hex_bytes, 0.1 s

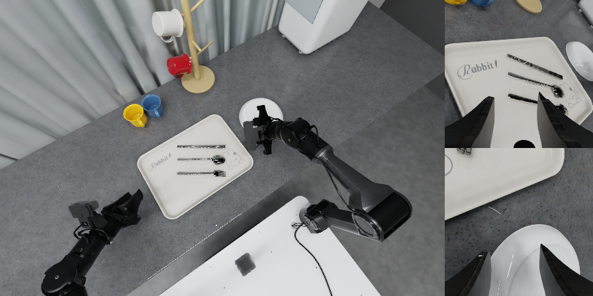R 109 676 327, -39 82 43, -18 -52 83, 38. L -255 590 76, 30 49 82, 86 -50 -2, 38. Camera 760, 0 93 36, 100 0 0

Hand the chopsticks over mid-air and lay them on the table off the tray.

8987EE84E85B83E8519EB8008008008008008009F4
